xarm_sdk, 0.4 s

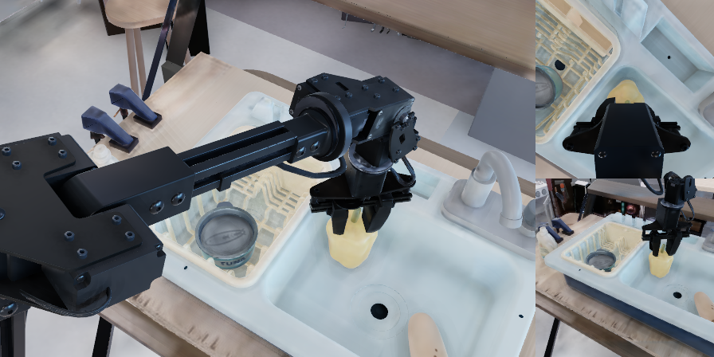R 357 -98 98, 0 2 -100, 68 -73 -1, 23. Camera 35 -209 575, 52 35 -78, 56 -83 0
arm.set_servo_cartesian([356.8, -98.1, 98.1, -179.3, -0.8, 42.8])
arm.set_gripper_position(392)

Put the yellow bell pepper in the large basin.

arm.set_servo_cartesian([356.9, -96.8, 162.2, -179.7, -0.7, 42.4])
arm.set_gripper_position(408)
